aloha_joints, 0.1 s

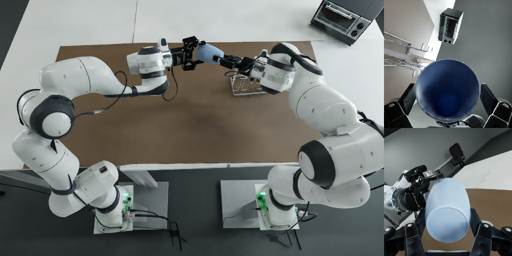R joints -15 -13 27 -139 118 123 -97, 549 -113 299, 49 87 -9, 69 -44 -57, 64. L joints 34 24 -78 -112 -103 158 29, 582 -58 295, 35 -92 -19, 31 -8 95, 87. Camera -149 -3 1074, 41 1 -91, -1 -100 -1
[0.585, 0.414, -1.367, -1.953, -1.794, 2.756, 0.505, 1.00, -0.265, -0.228, 0.471, -2.426, 2.065, 2.141, -1.693, 0.73]

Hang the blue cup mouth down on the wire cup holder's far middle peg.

[0.688, 0.378, -1.411, -1.998, -1.762, 2.698, 0.469, 1.00, -0.267, -0.224, 0.470, -2.422, 2.059, 2.140, -1.688, 0.26]
